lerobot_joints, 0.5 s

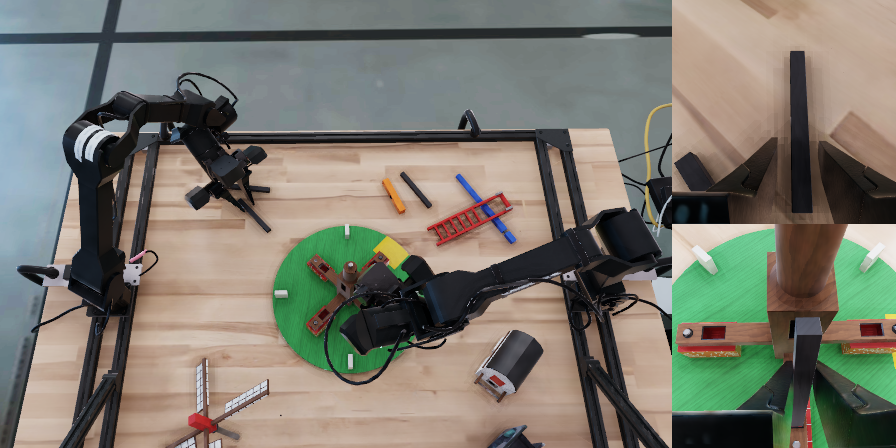R joints 16 109 81 -42 32 55, -25 -32 110, 44 43 -79, 70 -71 0, 10. L joints 62 121 71 -57 42 116, 210 220 18, -52 -48 -71, -68 74 -1, 21. Camera -297 26 1022, 41 0 -91, -1 -100 -1
{"right_j1.pos": 15.8, "right_j2.pos": 109.4, "right_j3.pos": 81.4, "right_j4.pos": -42.3, "right_j5.pos": 32.2, "right_j6.pos": 54.8, "right_grip.pos": 12, "left_j1.pos": 62.1, "left_j2.pos": 121.1, "left_j3.pos": 71.0, "left_j4.pos": -57.1, "left_j5.pos": 42.4, "left_j6.pos": 116.2, "left_grip.pos": 26}

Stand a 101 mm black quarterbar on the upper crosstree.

{"right_j1.pos": 15.3, "right_j2.pos": 110.1, "right_j3.pos": 81.6, "right_j4.pos": -41.9, "right_j5.pos": 31.3, "right_j6.pos": 54.5, "right_grip.pos": 0, "left_j1.pos": 62.1, "left_j2.pos": 121.1, "left_j3.pos": 70.9, "left_j4.pos": -57.1, "left_j5.pos": 42.5, "left_j6.pos": 115.9, "left_grip.pos": 0}
